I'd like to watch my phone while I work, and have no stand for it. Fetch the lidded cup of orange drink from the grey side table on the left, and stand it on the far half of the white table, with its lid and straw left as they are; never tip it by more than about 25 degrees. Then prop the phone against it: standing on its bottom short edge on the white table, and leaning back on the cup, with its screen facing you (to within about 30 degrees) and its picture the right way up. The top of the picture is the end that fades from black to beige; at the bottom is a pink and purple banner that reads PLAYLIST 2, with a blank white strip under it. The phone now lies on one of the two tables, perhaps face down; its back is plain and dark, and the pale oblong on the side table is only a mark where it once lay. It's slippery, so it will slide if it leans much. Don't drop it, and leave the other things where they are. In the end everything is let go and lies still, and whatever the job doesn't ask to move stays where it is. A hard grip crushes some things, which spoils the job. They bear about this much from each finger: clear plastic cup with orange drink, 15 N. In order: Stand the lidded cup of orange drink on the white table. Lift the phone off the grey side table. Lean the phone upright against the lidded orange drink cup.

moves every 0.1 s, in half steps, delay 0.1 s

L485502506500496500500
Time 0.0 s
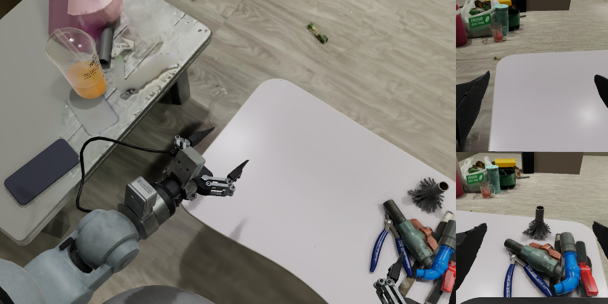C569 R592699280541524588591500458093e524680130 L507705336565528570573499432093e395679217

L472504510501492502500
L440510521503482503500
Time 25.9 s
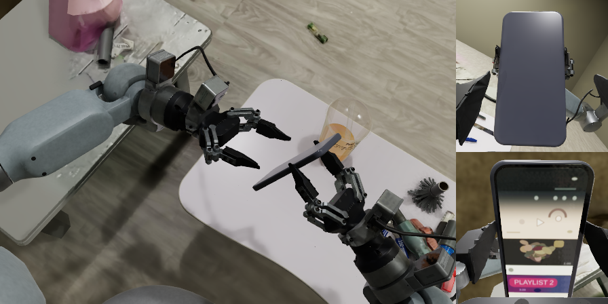C569 R533663315443476578563547561076e558695168 L521663316587477456450453427092e389667290

R539590531475542467490 L422506566498456501500
R545598535471548462490 L417500570498446501500
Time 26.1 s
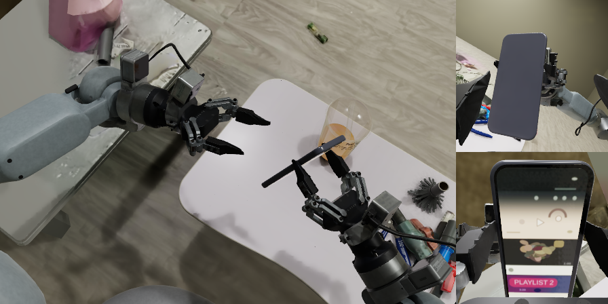C569 R538673319454490588577544546076e556695165 L513664324593477470463453420092e381661284

R544600531472548464490 L419500561498450501500
R541596530474548465490 L424496552502456499500
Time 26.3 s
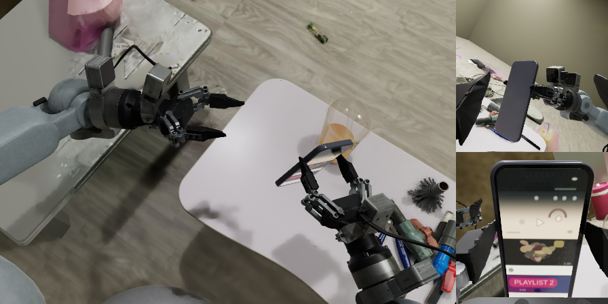C569 R544684323471506595590535525076e553695162 L505664331597477489479452415092e373655276

R541600530474548465490 L444498537502468499500
R540600528475546467490 L462498523500478500500
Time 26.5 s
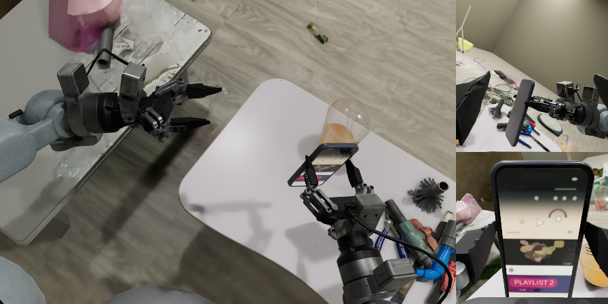C569 R552697326496520598598521500076e546697163 L498664336597477503492453412092e369652269

R535590526479540470490e477512532 L482496510500490500500
R529586522480534474490e490512537 L496498500
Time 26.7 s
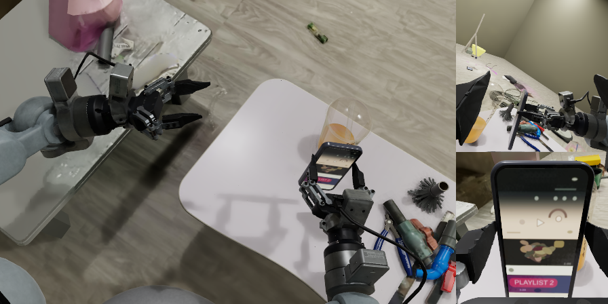C569 R555704328509526596598513487076e544698166 L496663337597477506494453412092e369652267

R517560519486522478490
R509542516489514485490
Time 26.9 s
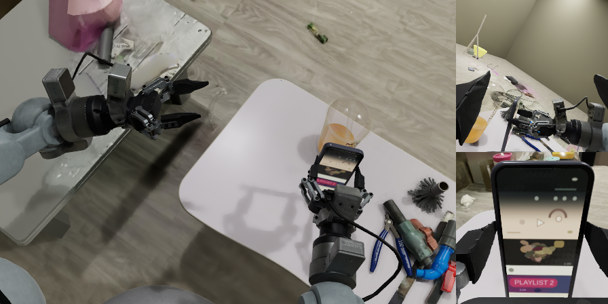C569 R557710330520529594598504478076e543699169 L496663337597477506494453412092e368652267

R506520508495506493490e512502517
R502506504e518498506
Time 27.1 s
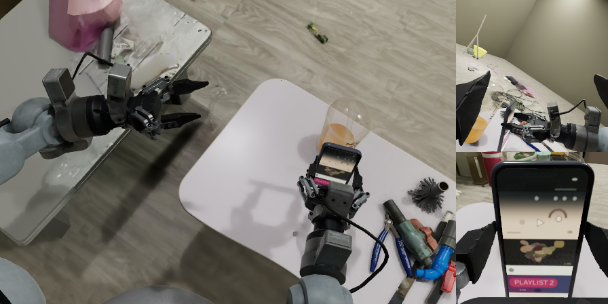C569 R558713331523531592597501475076e543699170 L496663337597477506494453412092e368652267

hold
hold
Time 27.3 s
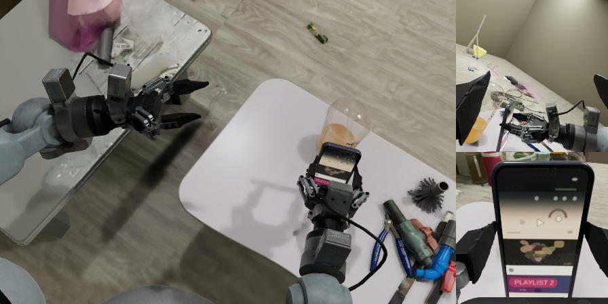C569 R558713331523531592597501476076e544699171 L496663336597477506494453412092e368652267

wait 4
R502502504499500498505
R502506506
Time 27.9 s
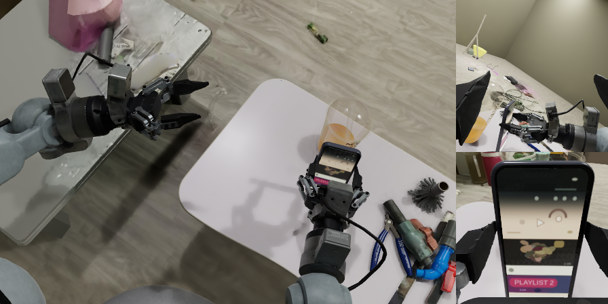C569 R558713331523531592597500476076e544699171 L496663336597477506494453412092e368652267

R503512512
R504516516e533498516
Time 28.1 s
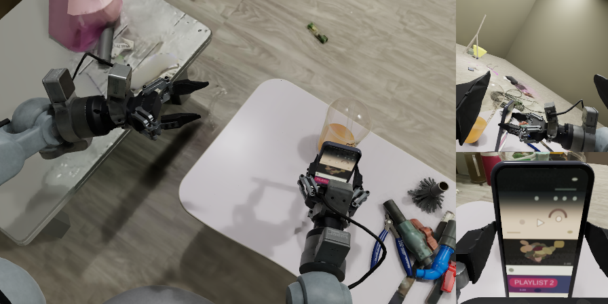C569 R559714332524531592597500475076e545699172 L496663336597477506494453412092e368652267

R503516516e541496519
R504518516
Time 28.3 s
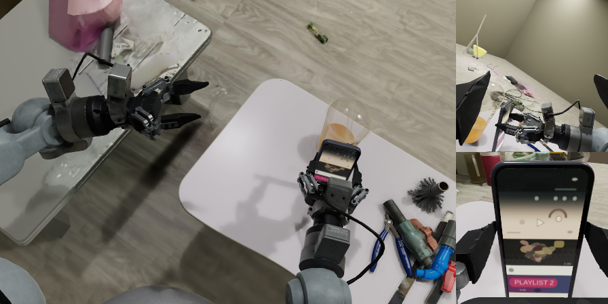C569 R559715334524531592597500475076e548699174 L496663336597477506494453412092e368652267

R501518513
R501514508
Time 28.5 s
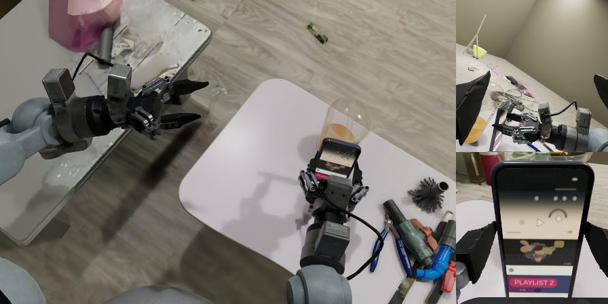C569 R560717335524531592597499475076e550699175 L496663336597477506494453412092e368652267

R499508503e523496508
R498506501e528494505
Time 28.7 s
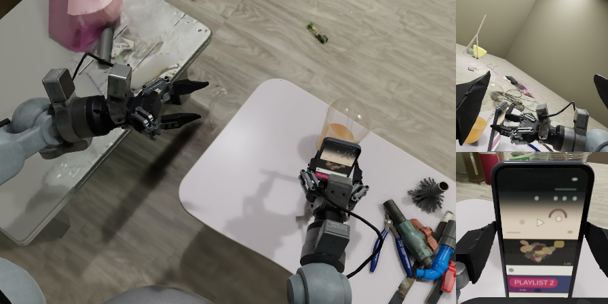C569 R560717336524530592597500475076e551699175 L496663336597477506494453412092e368652267

R500506500
R498506501
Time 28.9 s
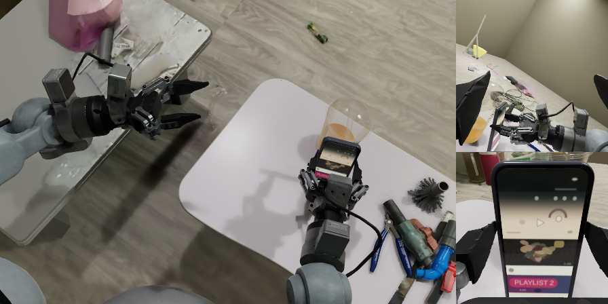C569 R560717336523530592597500476076e553699176 L496663336597477506494453412092e368652267

R499506498
R499506498
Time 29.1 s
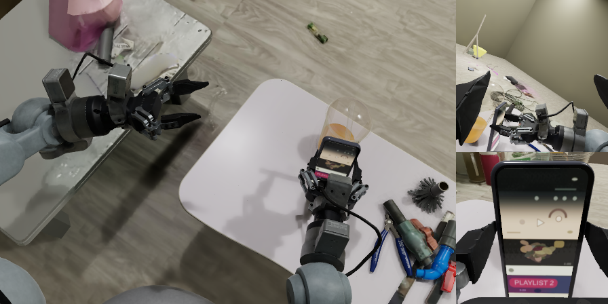C569 R560717336523530592597500476076e553699176 L496663336597477506494453412092e368652267

R499506498
R499506498
R499506498
R499504498
R499504498
R499504498
R499504498
R499504498
R499504498
R499504498497500499517
R499504498497500499517
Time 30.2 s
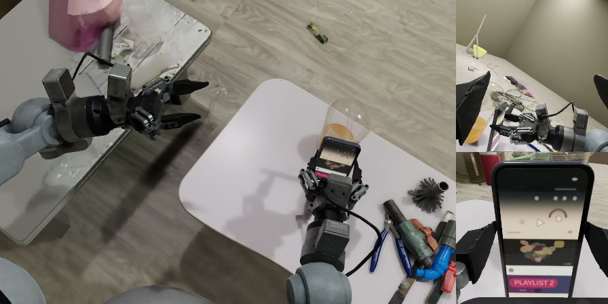C569 R560718336523532592597499476078e553698176 L496663336597477506494453412092e368652267

R501496502500500500513
R502492504502500499505
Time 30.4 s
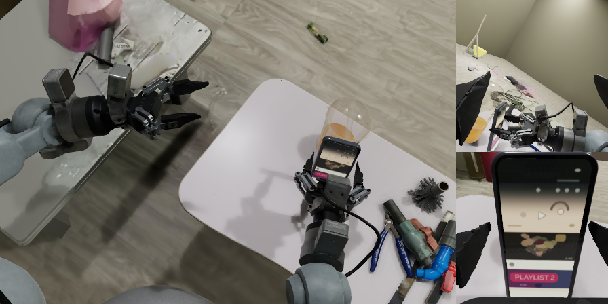C569 R559719336523532592597499476091e553698176 L496663336597477506494453412092e368652267

R503492503
R503494501
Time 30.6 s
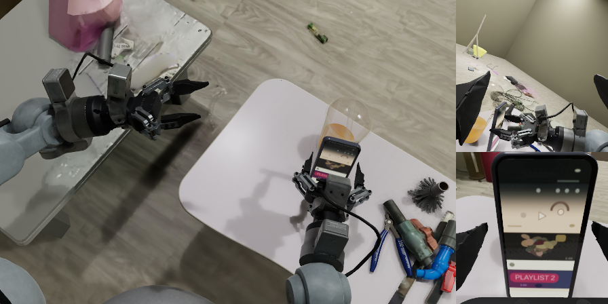C569 R559718336523532592597499476091e553698176 L496663336597477506494453412092e368652267

hold
R498494496
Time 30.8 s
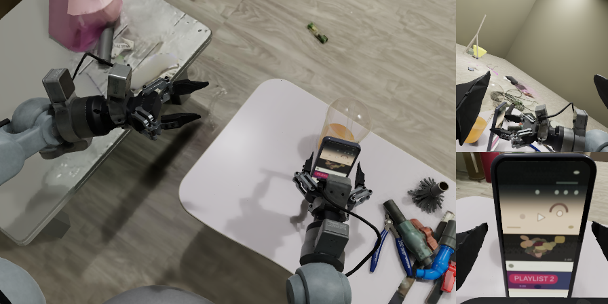C569 R560718336523531592597499476091e553698176 L496663336597477506494453412092e368652267

R498494490
R494492476
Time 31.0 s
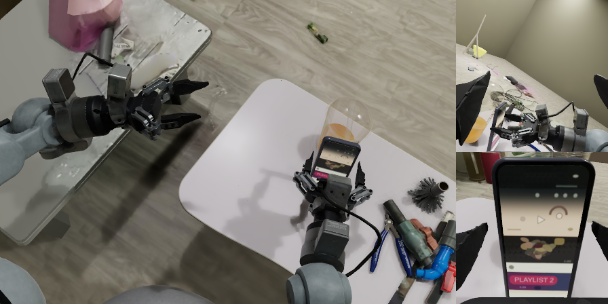C569 R559717335523531592597499476091e553698175 L496663336597477506494453412092e368652267

R492490466
R489484453e512488458
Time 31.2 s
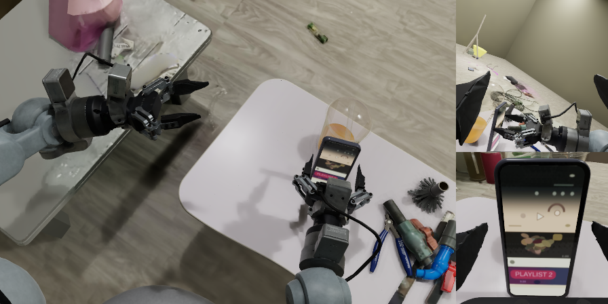C569 R559716332523531592597499476091e554698172 L496663336597477506494453412092e368652267

R486478441e512484447
R479476441
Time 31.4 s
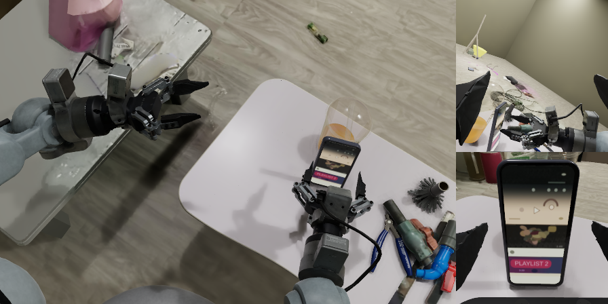C569 R558714326524531592597499475091e555696167 L496663336597477506494453412092e368652267

R479476446
R487482460
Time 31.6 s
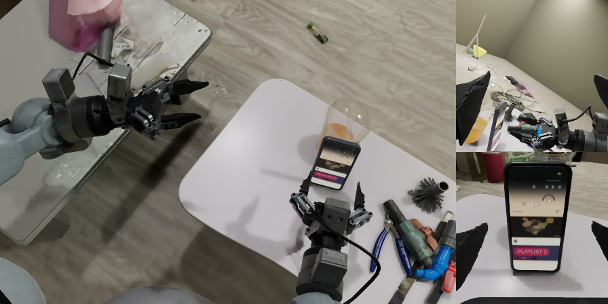C569 R556712321523531592597499476091e555695162 L496663336597477506494453412092e368652267

R490488472
R496494486
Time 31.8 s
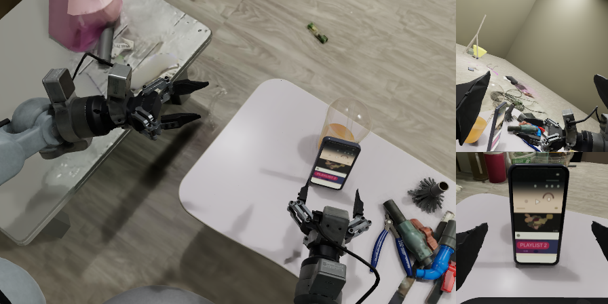C569 R555711318523531592597499476091e555694160 L496663336597477506494453412092e368652267

R498500494
hold
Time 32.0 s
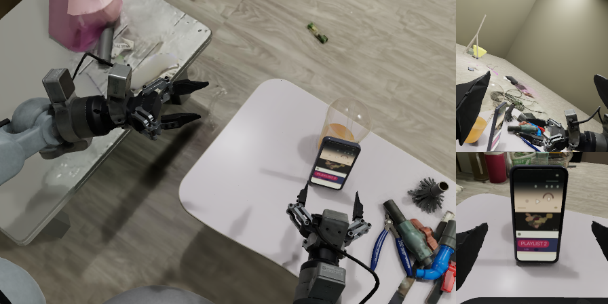C569 R555710318523531592597499476091e555694159 L496663336597477506494453412092e368652267

hold
hold
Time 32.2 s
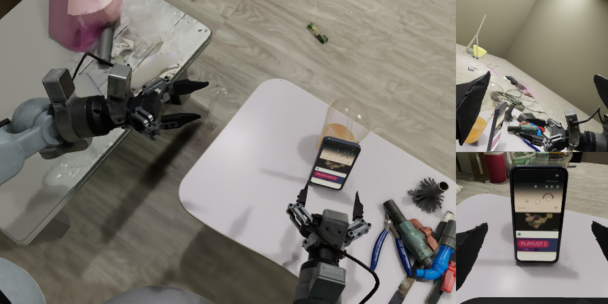C569 R555710318523531592597499476091e555694159 L496663336597477506494453412092e368652267

hold
hold
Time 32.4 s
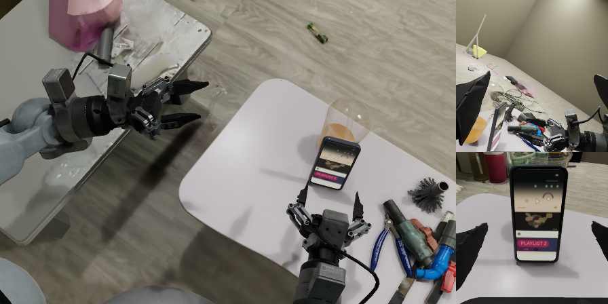C569 R555710317523531592597499476091e555694159 L496663336597477506494453412092e368652267

hold
hold
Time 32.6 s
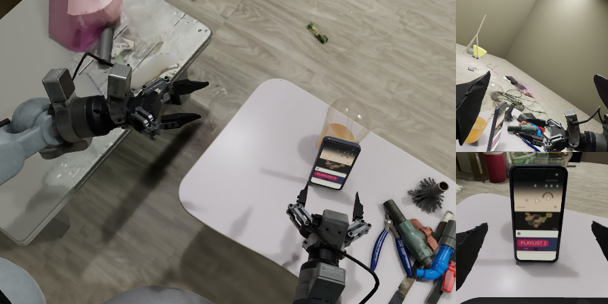C569 R555710317523531592597499476091e555694159 L496663336597477506494453412092e368652267

hold
hold
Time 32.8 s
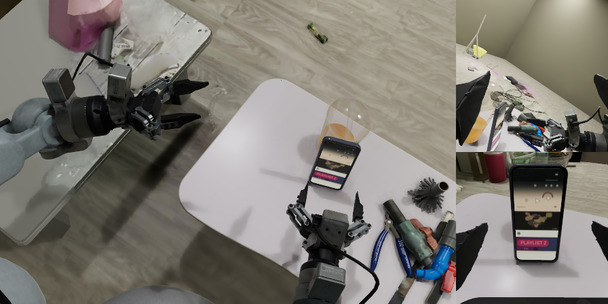C569 R555710317523531592597499476091e555694159 L496663336597477506494453412092e368652267

hold
hold
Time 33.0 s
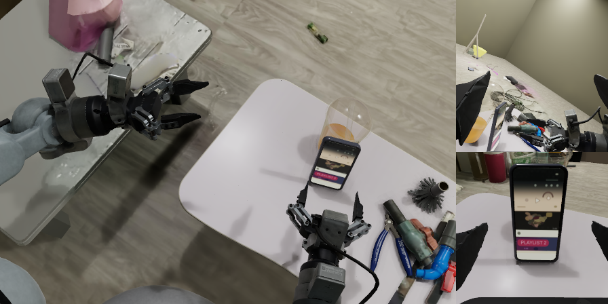C569 R555710317523531592597499476091e555694159 L496663336597477506494453412092e368652267

hold
hold
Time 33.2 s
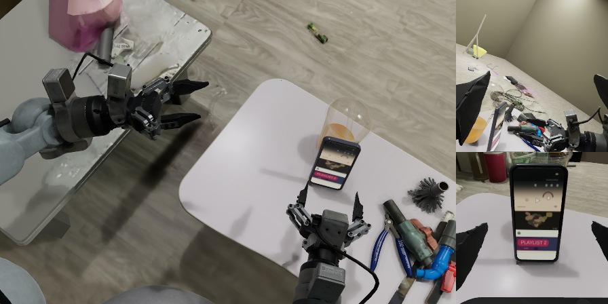C569 R555711317523531592597499476091e555694159 L496663336597477506494453412092e368652267

done
